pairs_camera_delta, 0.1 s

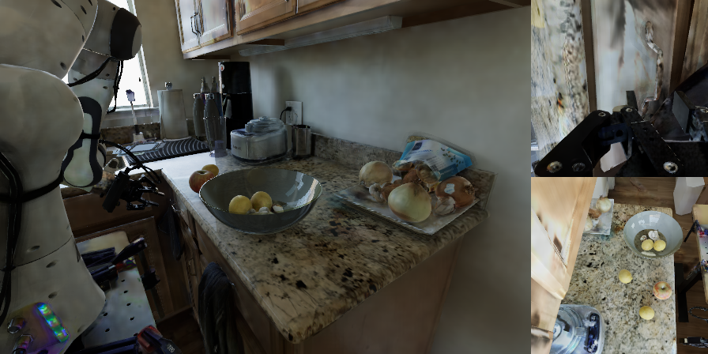R -406 84 976, 71 35 61, -46 89 4, 40. Camera 348, -3 -93 -36

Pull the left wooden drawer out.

position x=+1 y=+21 z=+12 rotation rx=-1.2 ry=-0.3 rz=-0.5 grip=-1
